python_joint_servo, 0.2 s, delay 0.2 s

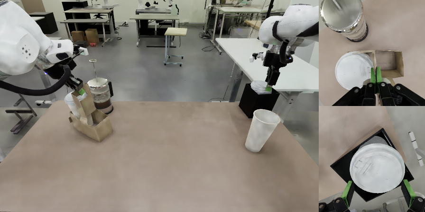R joints 11 28 -24 -83 12 108 -78, 685 -509 151, 0 -1 -100, 91 -41 0, 82. L joints -23 -19 16 -139 -8 144 31, 531 319 206, 36 -22 -91, -52 -86 0, 3. Camera -64 5 569, 81 0 -58, 1 -100 1
right.servo_j([0.184, 0.493, -0.422, -1.441, 0.212, 1.887, -1.368])
right.gripper.move(0.082)
left.servo_j([-0.393, -0.329, 0.277, -2.420, -0.145, 2.509, 0.533])
left.gripper.move(0.003)

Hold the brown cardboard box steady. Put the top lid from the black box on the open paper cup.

right.servo_j([0.185, 0.498, -0.419, -1.433, 0.212, 1.882, -1.364])
right.gripper.move(0.077)
left.servo_j([-0.392, -0.332, 0.275, -2.424, -0.144, 2.512, 0.528])
